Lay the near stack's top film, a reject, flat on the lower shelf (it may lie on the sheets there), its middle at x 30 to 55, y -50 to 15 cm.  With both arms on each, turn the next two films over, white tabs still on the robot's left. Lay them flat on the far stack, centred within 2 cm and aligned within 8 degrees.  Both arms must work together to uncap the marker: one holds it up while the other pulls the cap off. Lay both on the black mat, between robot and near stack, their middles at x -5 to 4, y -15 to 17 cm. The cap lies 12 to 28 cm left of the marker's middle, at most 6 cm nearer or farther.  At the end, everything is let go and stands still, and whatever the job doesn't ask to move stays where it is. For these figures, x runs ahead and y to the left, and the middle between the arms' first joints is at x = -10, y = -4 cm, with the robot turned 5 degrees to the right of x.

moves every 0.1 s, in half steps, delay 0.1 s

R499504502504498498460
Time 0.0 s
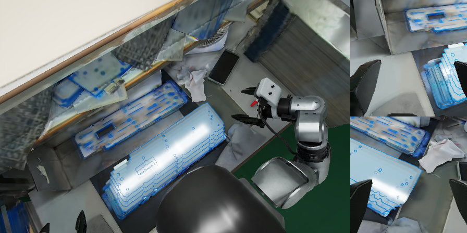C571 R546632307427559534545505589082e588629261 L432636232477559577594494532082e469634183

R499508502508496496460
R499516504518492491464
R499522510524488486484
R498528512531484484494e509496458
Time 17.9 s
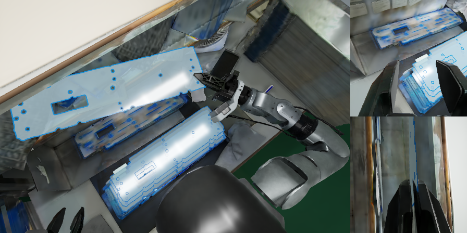C571 R512604316408480534516402487002e591615271 L442625239506550586599486501040e464626182

R490504512492508494499 L520472514510518498500
R491504514492508494499 L522474514508520496500
R492504509495506493499 L515482510505514497500e496478489
R492504509495504493499 L515482510505514497500e497474487
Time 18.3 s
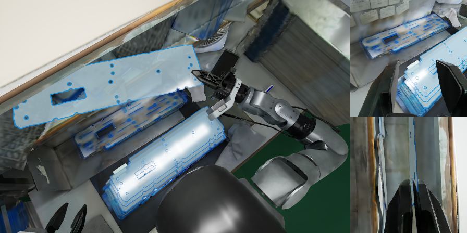C571 R511604318409484539513401490002e591615272 L444622241514546588599485492040e463625182

R491502511495506493499 L518476513508518496500
R491502514495508493499 L520468514511520496500
R490504515494508492499 L520472514509520495500
R492504509495506493499 L515482510505514497500
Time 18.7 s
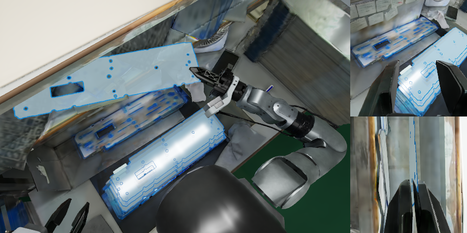C571 R509604320411488543510401493002e590614275 L448618243525542587597483480040e462621181

R492504509495506493499 L515482510505514497500e497482495
R493504512495506493499 L518478510505516497500e495478493
R491502514495508493499 L521472512509520495500
R491504514495508493499 L521472515511520496500
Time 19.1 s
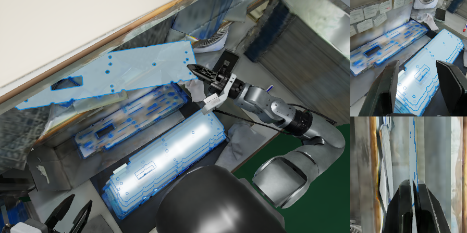C571 R508604322412493547507400497002e589614277 L451615245534539585594482471040e460619181

R495504509497506495499 L515480510508514496500
R495506509497504495499 L516480508505514497500
R494508508498504496499 L518478510507516495500
R492508509500504494499 L521472512508520496500
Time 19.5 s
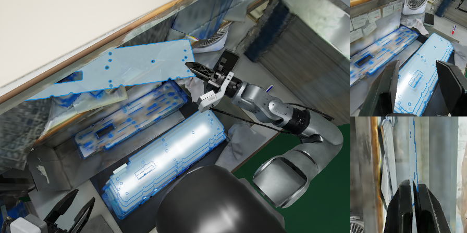C571 R507605324413496550505400500002e588613278 L453612247542535584591481463040e459617183

R495510509500506494499 L521474512509520495500e493476502
R496506505 L514480509505514497500e497478497
R496508505 L514480509508514496500
R495508503 L517474511508516496500
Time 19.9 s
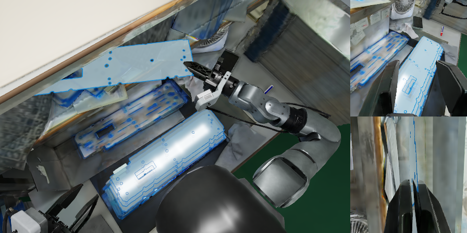C571 R506606325415498552503400502002e587613280 L457608249552531580585481451040e457614184

R496510505 L521470512509518495500
R496510507 L521472512509520495500
R498506506505500497499 L515482507507514495500
R498506506 L514480509505514497500
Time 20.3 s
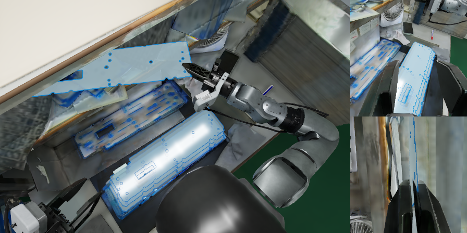C571 R505608325415499552503400503002e586614280 L460604251561526575579482442040e455611186

R498508506 L516476508508516496500e495474503
R496510505 L519470511509518495500e494470508
R496510505 L519470511509520495500
R497506503 L514478509508514496500
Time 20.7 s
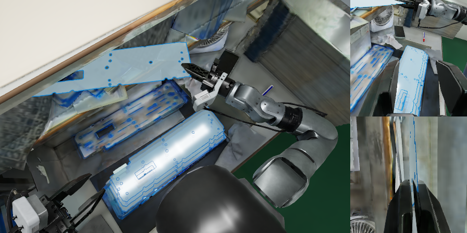C571 R505610326415499552503400503002e586614281 L463601253568522569573483434040e454608187

R497504503 L512482507507514495500
L515478510508514494500
R499502502 L519470511509518495500
R499502502 L519474511508518494500
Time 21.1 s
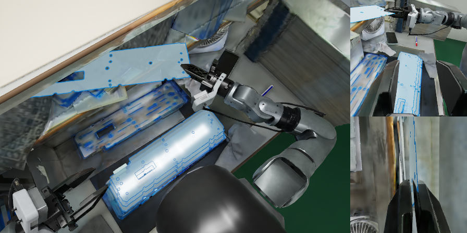C571 R505611327415499552503400503002e586614281 L466597255575518563566485426040e452606190

L512484507504512495500
L512484507504512495500
L514478509507516495500
R499496502 L510480506507512495500
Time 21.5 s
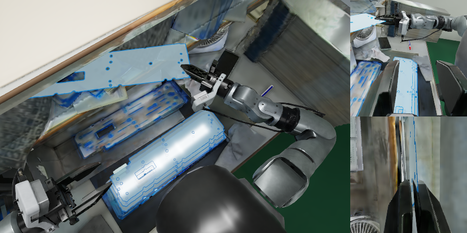C571 R505612327415499552503400503002e586614281 L469594257581515557558487420040e451604194

R499498502504500498540 L502494504501504496500
R500498500503500500540
R500500500500500500528 L497496500
R500500500500500500508 L497494500
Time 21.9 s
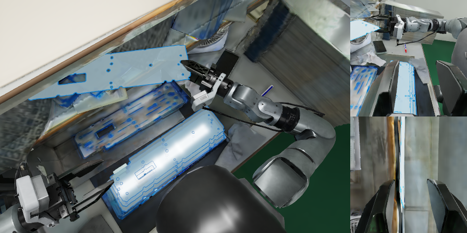C571 R504611327415499552502400501036e585615281 L470593257583513554555486418040e450605196

L497494500
L500494500
L500496500
R510502498
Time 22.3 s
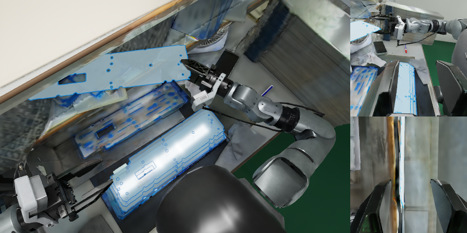C571 R504611327415498552502400501040e585615281 L470593257583512554555486418040e450605196

R518502494
R522496492
R519490490
R518490491
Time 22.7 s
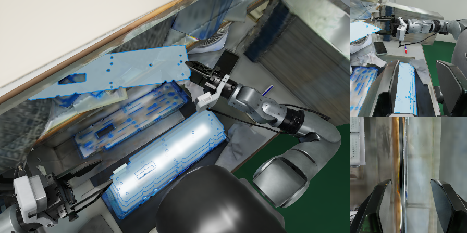C571 R508613326415500553501400501040e588614278 L470592257583512554555487418040e450605196

R516492493
R514492493
R511494493 Le502490494
R511496493 Le502490494
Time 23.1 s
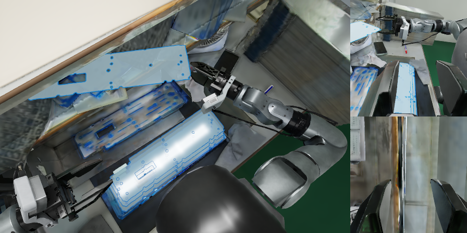C571 R511612325415499553501400500040e590613276 L470592257583512554555487418040e450605196

R511496493
R509496495
R508496494
R508498494
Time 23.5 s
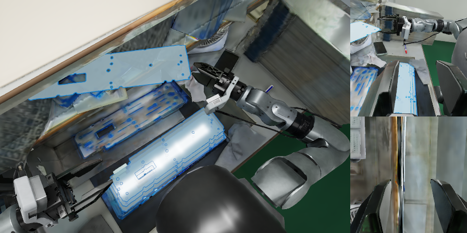C571 R513612325415499552501400499040e591613274 L470592257583512554555487418040e450604196

R508498496
R508498496
R508498496
R510500498
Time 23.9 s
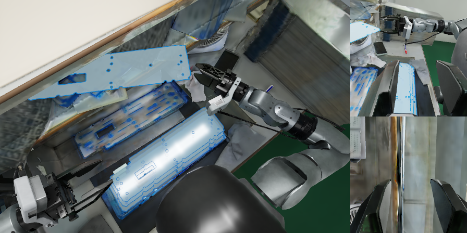C571 R514612324415499552501400499040e592613272 L470592257583512554555487418040e450604196

R510500498
R510500498
R508500499
R508500499
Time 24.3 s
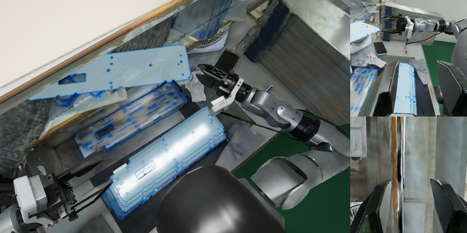C571 R516612323415499552501400499040e592613271 L470592257583512554555487418040e450603196

R510500498
R508500499
R504498498
hold
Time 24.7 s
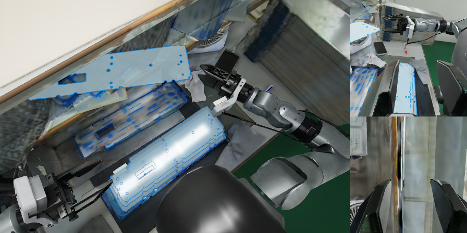C571 R517612323415498552501400499040e593613270 L470592257583512554555487418040e450603196

hold
hold
hold
hold
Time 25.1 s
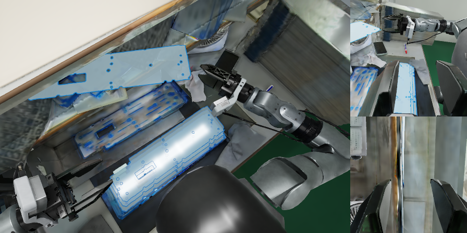C571 R517612323415498552502400499040e593613270 L470592257583512554555487418040e450603196

hold
R502502501503500500500e500500500
R506504505507500498500e500500500
R511508509515500494500e501502498
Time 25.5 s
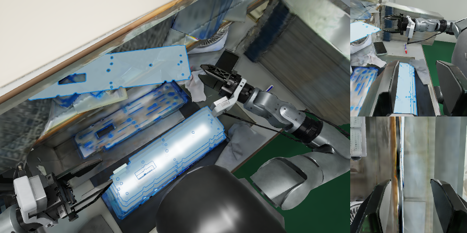C571 R517611323415498552503400500040e593613270 L470592257583512554555487418040e450603196

R514518512523498491500e500502497
R518528510528496485500e500504497
R520542507530492480500e500504497
R524556502529488475500e501504496
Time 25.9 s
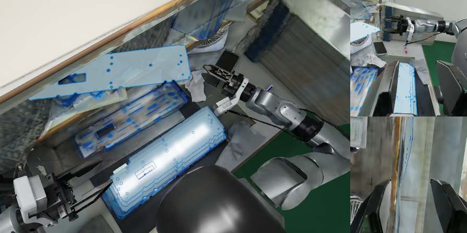C571 R520614325414495550498401486040e593613269 L470592257583512554555487418040e450603196

R528576495526484469500e501504496
R534592487518480466500e501504496
R542608478510478464500e501504496
R552618473501476462500e501504496
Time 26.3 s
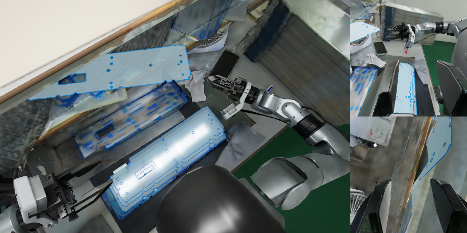C571 R525626324409503541484406471040e593614268 L470592257583512554555487418040e450603196

R559622464491476461500e501504496
R565620460482480462500e501504496
R566610456479482466500e501504496
R566596456475486471500e501504496
